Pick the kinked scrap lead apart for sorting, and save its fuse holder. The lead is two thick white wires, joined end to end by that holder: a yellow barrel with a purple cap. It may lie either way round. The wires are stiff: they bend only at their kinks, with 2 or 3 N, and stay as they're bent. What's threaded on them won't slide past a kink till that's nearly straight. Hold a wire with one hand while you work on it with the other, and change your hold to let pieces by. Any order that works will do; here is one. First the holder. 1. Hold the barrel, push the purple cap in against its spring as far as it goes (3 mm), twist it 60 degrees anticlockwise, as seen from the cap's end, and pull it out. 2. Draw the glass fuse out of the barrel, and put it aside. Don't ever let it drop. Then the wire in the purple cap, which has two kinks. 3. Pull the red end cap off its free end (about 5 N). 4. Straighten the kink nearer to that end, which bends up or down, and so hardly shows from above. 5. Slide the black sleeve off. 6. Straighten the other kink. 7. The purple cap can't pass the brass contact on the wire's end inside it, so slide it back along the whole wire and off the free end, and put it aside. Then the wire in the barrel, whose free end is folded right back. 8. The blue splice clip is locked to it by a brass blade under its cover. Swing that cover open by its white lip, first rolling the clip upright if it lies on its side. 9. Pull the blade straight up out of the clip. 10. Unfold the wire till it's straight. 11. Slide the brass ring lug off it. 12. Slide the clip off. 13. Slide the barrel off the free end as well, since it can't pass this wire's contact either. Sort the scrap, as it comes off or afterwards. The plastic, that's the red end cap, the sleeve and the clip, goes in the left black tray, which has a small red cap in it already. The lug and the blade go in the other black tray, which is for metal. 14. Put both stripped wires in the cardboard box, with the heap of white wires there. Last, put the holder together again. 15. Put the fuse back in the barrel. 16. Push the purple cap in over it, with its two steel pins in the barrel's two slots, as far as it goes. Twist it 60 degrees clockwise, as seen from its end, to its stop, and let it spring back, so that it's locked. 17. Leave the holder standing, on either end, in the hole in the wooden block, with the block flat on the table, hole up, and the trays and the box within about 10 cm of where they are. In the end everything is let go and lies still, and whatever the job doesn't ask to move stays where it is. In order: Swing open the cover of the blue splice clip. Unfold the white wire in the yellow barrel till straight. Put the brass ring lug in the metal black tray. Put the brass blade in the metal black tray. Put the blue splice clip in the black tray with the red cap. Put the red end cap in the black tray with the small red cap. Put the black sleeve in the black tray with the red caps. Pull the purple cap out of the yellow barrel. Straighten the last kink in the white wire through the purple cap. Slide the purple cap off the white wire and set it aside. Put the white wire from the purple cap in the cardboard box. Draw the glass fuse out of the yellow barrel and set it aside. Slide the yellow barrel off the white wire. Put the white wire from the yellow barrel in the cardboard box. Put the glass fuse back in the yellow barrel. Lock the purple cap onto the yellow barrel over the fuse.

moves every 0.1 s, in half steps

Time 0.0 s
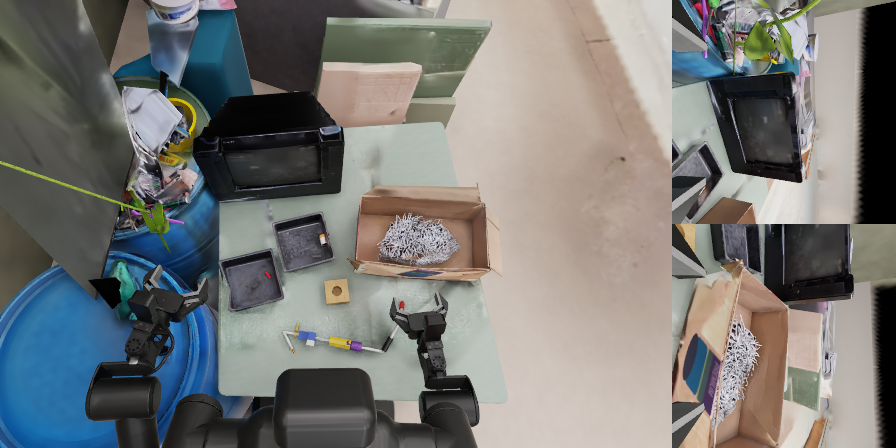C568 R555786321489529595599500512106e563765183 L415751327526525593596501473107e407769201

R501500498498490489460 L508506496496510511460
R501500496495478477460 L513514492492520523460
R503496497497474472460e599478513 L514518490491522526460
R504496499498474470460e600474517 L514520490491522526463
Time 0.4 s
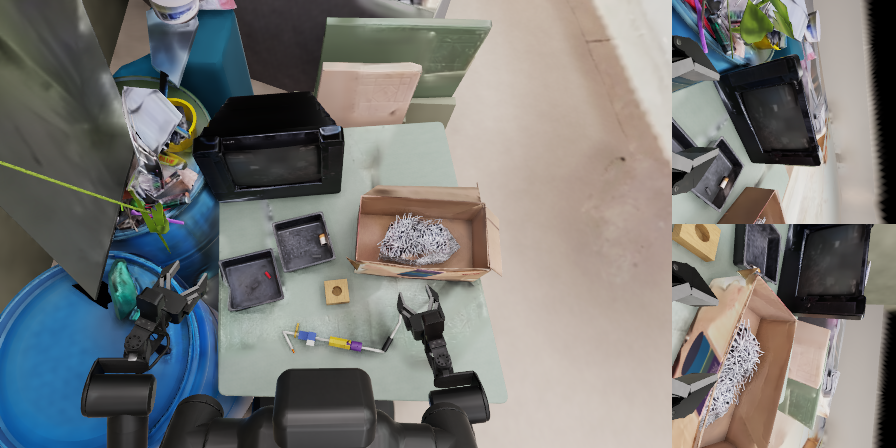C568 R555786320480534592595486526060e575763184 L418753325534533588591513460061e399763200

R501498496496474469473 L515518488491522526475
R501496496495476471485 L515518488491522526487e437444499
R501496496497474472500 L517518489491522526500e437442504
R503496497497474472500 L515520488488524528500
